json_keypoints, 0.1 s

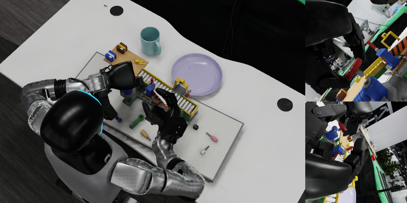R 283 -14 247, 12 86 49, 99 -13 -2, 52, tips -12 52 133, -11 115 131, -48 45 62. L 326 113 189, 61 31 -73, -48 88 -2, 39, tips 5 -64 132, 5 -109 131, -40 -46 63. Camera -286 -384 1383, 42 27 -86, 55 -84 0
{"right": {"points": [268.4, -117.8, 188.1, 247.6, -9.5, 247.4, 318.9, -18.9, 246.1], "thumb": [-11.7, 51.7, 132.9], "index": [-11.1, 114.8, 130.8], "middle": [-47.7, 45.3, 62.5]}, "left": {"points": [252.4, 75.2, 275.8, 311.7, 138.8, 187.9, 340.1, 86.9, 189.4], "thumb": [4.6, -63.9, 132.3], "index": [4.6, -108.9, 131.5], "middle": [-40.0, -46.1, 63.0]}}

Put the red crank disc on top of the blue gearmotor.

{"right": {"points": [268.3, -117.8, 188.3, 245.1, -9.1, 247.6, 321.3, -19.3, 246.1], "thumb": [-11.6, 52.2, 132.9], "index": [-10.9, 114.1, 130.7]}, "left": {"points": [256.5, 73.7, 267.1, 325.7, 128.2, 185.0, 335.7, 110.9, 184.4], "index": [4.4, -109.4, 131.6]}}
